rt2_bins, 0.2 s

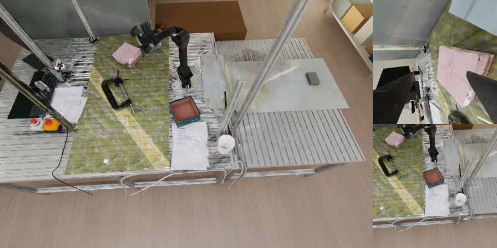R 370 -280 165, 78 -43 -46, -44 15 -89, 86. Camera 2 865 1084, 0 -45 -89, -100 0 0

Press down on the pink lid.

0 125 130 134 128 128 128 1
